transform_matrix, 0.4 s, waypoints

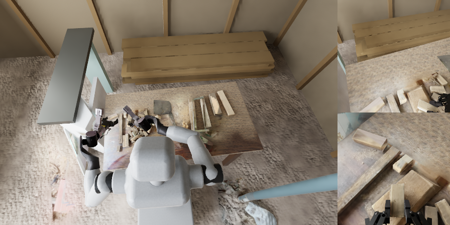R 500 210 62, 50 49 -71, 70 -71 0, 22. L 466 327 168, 79 -23 -57, -28 -96 0, 71. Camera -127 -40 1279, 49 -3 -87, -8 -100 -1
right matrix: 0.506 0.700 0.504 0.500 0.497 -0.714 0.493 0.210 0.705 0.001 -0.709 0.062; gripper: 0.022
left matrix: 0.548 -0.285 0.787 0.466 -0.165 -0.959 -0.232 0.327 0.820 -0.003 -0.572 0.168; gripper: 0.071

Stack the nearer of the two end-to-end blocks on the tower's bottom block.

right matrix: 0.505 0.703 0.502 0.498 0.497 -0.712 0.496 0.210 0.706 -0.001 -0.708 0.056; gripper: 0.017
